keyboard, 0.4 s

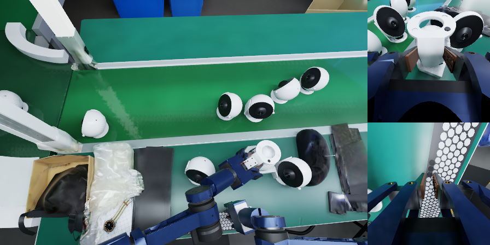R 176 763 -37, -3 100 0, 29 0 -96, 13. L 264 661 142, 69 63 37, 49 -1 -87, 44. Camera 780, 1 92 40, 100 -1 0

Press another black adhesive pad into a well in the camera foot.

R> r1 x6 L> x5
